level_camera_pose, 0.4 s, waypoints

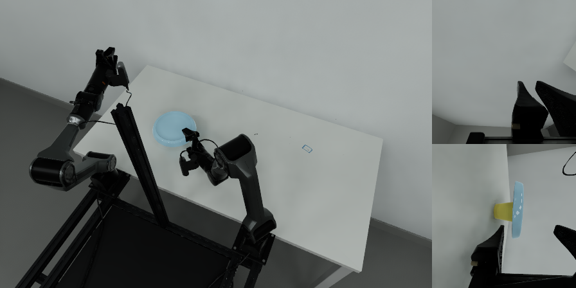R -115 965 709, -54 17 82, -9 -99 15, 99. L -366 690 885, 15 -5 99, -3 100 6, 28. Camera 1069, 0 81 58, 100 0 0
R471741427446517582491401515099 L408672471515495599497600506028

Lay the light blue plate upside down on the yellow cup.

R472741426446518582491402515099 L408672471515495599498600506028
